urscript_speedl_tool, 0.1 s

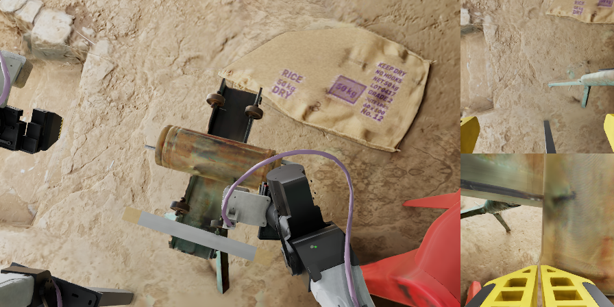R 62 788 182, -27 82 51, 15 -48 86, 2. L -332 629 281, 15 86 48, 95 1 -31, 94. Camera 1654, 0 95 32, 100 0 0

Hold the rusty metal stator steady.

speedl(in_tool([-0.010, 0.013, 0.007, 0.07, 0.10, -0.17]), a=5) # right
rq_move(247) # right
speedl(in_tool([-0.014, 0.057, 0.091, -0.45, 0.21, 0.62]), a=5) # left
rq_move(29) # left
